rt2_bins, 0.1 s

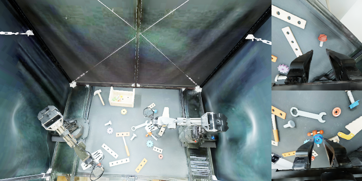R 30 -138 116, 6 15 -99, 57 -82 -9, 23. L -210 259 68, -9 -10 -99, -65 76 -2, 37. Camera -213 -5 1246, 44 0 -90, 3 -100 2

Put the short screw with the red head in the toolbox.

0 136 135 131 131 127 125 255 128 128 128 128 128 128 100
